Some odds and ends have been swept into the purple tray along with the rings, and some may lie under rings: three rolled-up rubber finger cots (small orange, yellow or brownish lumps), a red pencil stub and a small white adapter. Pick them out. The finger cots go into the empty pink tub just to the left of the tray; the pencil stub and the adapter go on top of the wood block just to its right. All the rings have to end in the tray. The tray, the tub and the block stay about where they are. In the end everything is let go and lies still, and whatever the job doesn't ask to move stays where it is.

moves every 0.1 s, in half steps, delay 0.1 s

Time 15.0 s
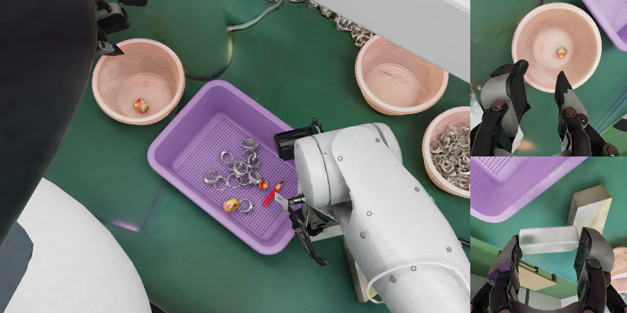C571 R541712289509599489594495534063e563634225 L455699360541591506512501401026e356616345

R589506444476478487490
R580516449480480486490
R556534461485484489490
R536548472489490493490
R517552486495494497490e498492520
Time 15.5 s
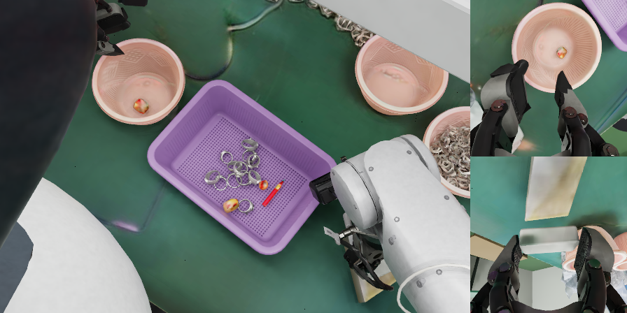C571 R556720279520595478588493547063e565628224 L455699360541591506512501401026e356616345

R505550493e498488528
R504532499
R503524500
R498514501500500500514
R497506500498500501512e499490511
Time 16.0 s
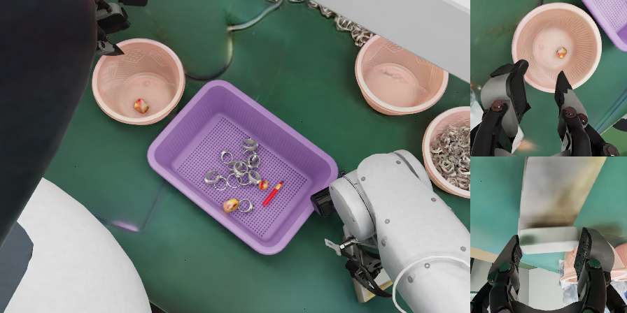C571 R557727278520595477587493548068e564628227 L455699360541591506512501401026e356616345

R497502500498500501510e501488510
hold
hold
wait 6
R497470503503536500500
R493440504504572502500
